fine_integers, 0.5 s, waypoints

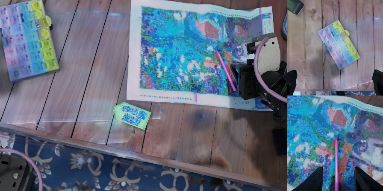R 352 -207 85, 65 39 -65, 50 -86 -1, 36. L 276 353 317, 45 -1 -89, 1 -100 2, 90. Camera -5 5 717, 34 0 -94, 21 -97 8
35248,-20729,8515,-25788,-6891,-11753,3632,27647,35276,31716,30397,168,7209,8951

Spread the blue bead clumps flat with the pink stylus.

done
